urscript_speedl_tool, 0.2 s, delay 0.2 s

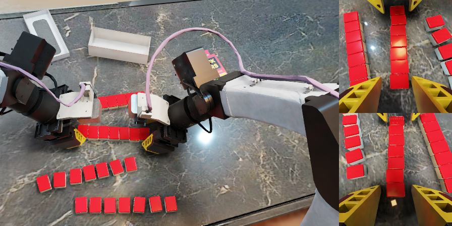R 61 672 311, -60 80 -4, -6 0 100, 50. L -80 670 311, 61 79 3, 3 1 -100, 46. Camera 693, 14 87 47, 99 -16 0

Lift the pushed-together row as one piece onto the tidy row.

speedl(in_tool([-0.001, 0.001, 0.003, 0.00, 0.00, 0.00]), a=5) # right
rq_move(120) # right
speedl(in_tool([0.001, 0.003, -0.001, -0.01, -0.02, -0.02]), a=5) # left
rq_move(128) # left
